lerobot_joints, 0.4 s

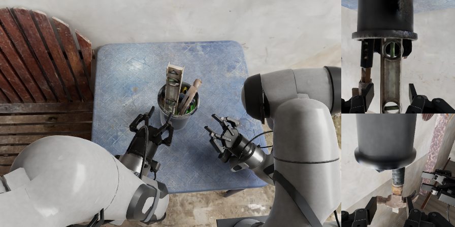R joints 3 65 -25 -138 105 38 -17, 393 -216 223, 54 74 40, -80 60 -5, 50. L joints -65 14 12 -160 153 100 -1, 409 -38 290, 89 -45 -6, 45 89 0, 58. Camera 78 -11 1005, 42 -7 -91, -7 -100 5
{"right_j1.pos": 2.9, "right_j2.pos": 64.7, "right_j3.pos": -24.6, "right_j4.pos": -138.2, "right_j5.pos": 104.9, "right_j6.pos": 38.2, "right_j7.pos": -17.4, "right_grip.pos": 56, "left_j1.pos": -65.5, "left_j2.pos": 14.5, "left_j3.pos": 12.1, "left_j4.pos": -160.1, "left_j5.pos": 153.0, "left_j6.pos": 100.0, "left_j7.pos": -1.0, "left_grip.pos": 65}

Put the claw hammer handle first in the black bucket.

{"right_j1.pos": 3.5, "right_j2.pos": 64.6, "right_j3.pos": -24.8, "right_j4.pos": -138.4, "right_j5.pos": 105.0, "right_j6.pos": 38.1, "right_j7.pos": -17.4, "right_grip.pos": 55, "left_j1.pos": -65.5, "left_j2.pos": 14.5, "left_j3.pos": 12.1, "left_j4.pos": -160.1, "left_j5.pos": 153.0, "left_j6.pos": 100.0, "left_j7.pos": -1.0, "left_grip.pos": 65}
